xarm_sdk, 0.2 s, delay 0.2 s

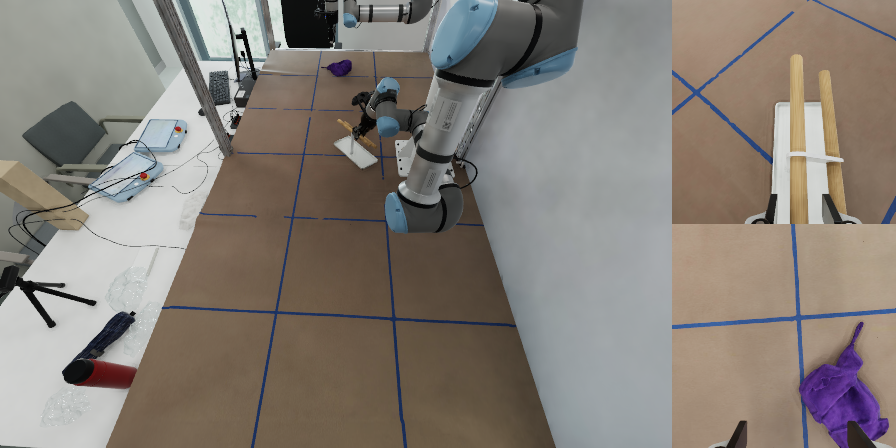R 485 -791 192, -2 8 -100, -7 -99 -7, 88. L 319 20 140, 27 -33 -91, -78 -63 0, 40. Camera 380 1056 917, 3 -57 -82, -100 -4 -1
right.set_servo_cartesian([485.2, -790.6, 192.3, -175.8, 1.3, -4.2])
right.set_gripper_position(850)
left.set_servo_cartesian([319.2, 19.8, 139.7, -180.0, -25.0, -51.1])
left.set_gripper_position(391)

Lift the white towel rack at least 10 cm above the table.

left.set_servo_cartesian([319.0, 21.4, 127.4, -179.9, -25.0, -51.2])
left.set_gripper_position(5)
